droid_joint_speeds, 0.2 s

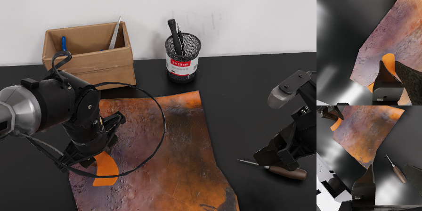R joints 7 84 -49 37 49 -52, 286 -172 126, 19 43 -88, 63 -74 -23, 72. L joints -30 107 -65 6 47 -72, 325 148 53, 13 0 -99, 67 -74 8, 28. Camera 40 30 575, 61 -1 -79, -4 -100 -2

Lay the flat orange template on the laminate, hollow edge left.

[0.00, 0.34, -0.05, -0.64, -0.10, -0.69, 0.27, -0.19, 0.30, -0.01, 1.29, -0.22, -0.61, 1.00]
